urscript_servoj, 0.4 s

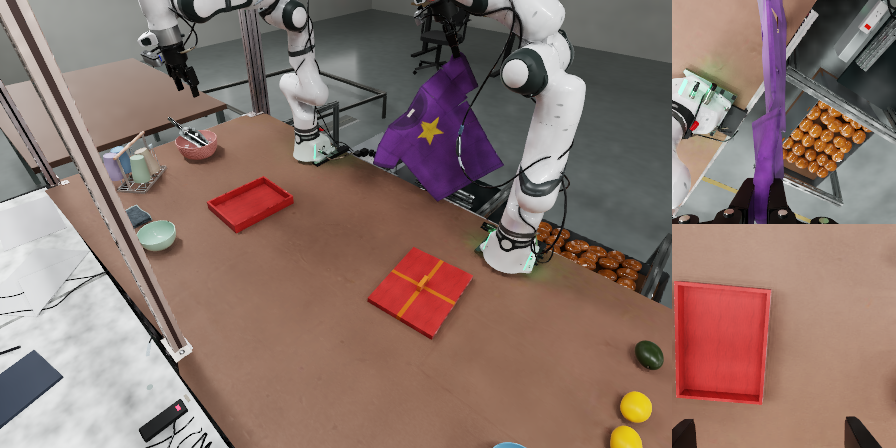R joints 5 0 -7 -89 0 83 -6, 522 -538 474, -11 -1 -99, 9 -100 0, 90. L joints -70 5 -28 -64 -17 49 -50, -121 120 613, -22 37 -90, -85 -53 -1, 11. Camera 1082 759 972, -54 -54 -64, -71 71 0
servoj([0.0872, -0.0035, -0.1206, -1.5585, 0.0012, 1.4465, -0.1046]) # right
rq_move(0) # right
servoj([-1.2196, 0.0841, -0.4906, -1.1123, -0.3024, 0.8488, -0.8720]) # left
rq_move(223) # left

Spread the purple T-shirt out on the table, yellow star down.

servoj([-1.2362, 0.1180, -0.4764, -1.0840, -0.3031, 0.8471, -0.8849]) # left
rq_move(255) # left
